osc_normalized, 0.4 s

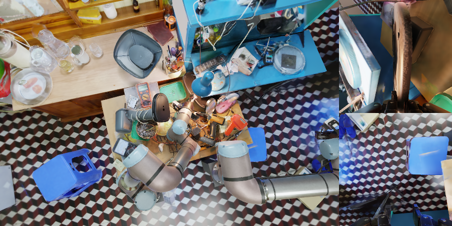R 133 -716 400, 20 -16 -97, 20 97 -12, 37. L 549 -179 161, 68 -51 -53, -20 56 -80, 11. Camera 258 53 1395, 17 -4 -98, -25 -97 0

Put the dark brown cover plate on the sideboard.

[0.000, 0.000, 0.000, 0.000, 0.000, 0.000, 0.12, -0.001, 0.002, -0.002, 0.000, 0.000, 0.000, 1.00]
